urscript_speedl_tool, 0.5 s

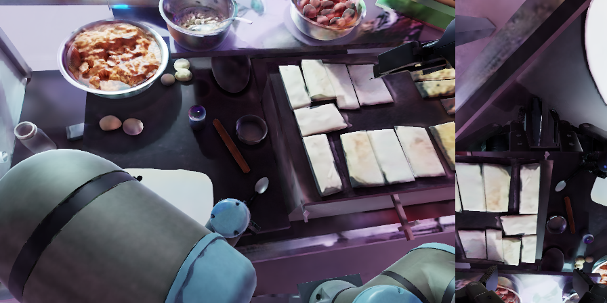R 316 343 338, -8 89 45, -98 0 -18, 88. L 106 854 214, 18 95 25, -80 -1 59, 30. Camera 1056, 7 89 45, 100 -8 0

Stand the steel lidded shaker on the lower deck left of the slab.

speedl(in_tool([0.000, 0.000, 0.000, 0.00, 0.00, 0.00]), a=5) # right
rq_move(0) # right
speedl(in_tool([-0.016, -0.001, -0.046, 0.00, 0.00, 0.00]), a=5) # left
rq_move(15) # left
